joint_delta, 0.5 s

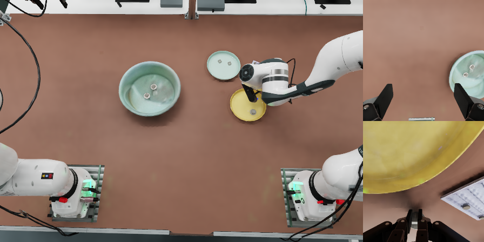R joints -16 37 44 -127 -77 110 -25, 487 -435 20, 20 -63 -75, 95 31 0, 15. L joints 2 8 0 -88 -3 97 0, 612 523 417, 3 -5 -100, 1 -100 5, 89. Camera -55 37 1038, 33 1 -94, 1 -100 -1

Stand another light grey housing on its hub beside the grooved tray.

R504502500503502493498535
